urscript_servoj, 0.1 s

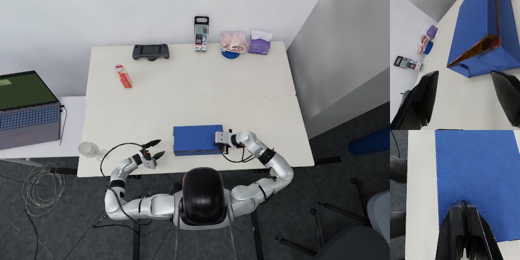R joints -56 -75 43 -20 47 35 52, 253 -83 116, 6 68 -73, 100 -9 0, 0. L joints 0 75 -13 10 -13 -57 -24, 247 174 119, 50 -82 -27, -64 -15 -75, 59. Camera 34 27 1016, 31 -1 -95, -4 -100 0
servoj([-0.9817, -1.3085, 0.7553, -0.3508, 0.8241, 0.6154, 0.9106]) # right
rq_move(255) # right
servoj([-0.0047, 1.3044, -0.2324, 0.1670, -0.2222, -0.9992, -0.4180]) # left
rq_move(70) # left

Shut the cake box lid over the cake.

servoj([-0.9273, -1.2900, 0.7894, -0.3442, 0.7742, 0.5778, 0.8711]) # right
servoj([0.1577, 1.4452, -0.1960, -0.0055, -0.3868, -0.8212, -0.3625]) # left
rq_move(67) # left
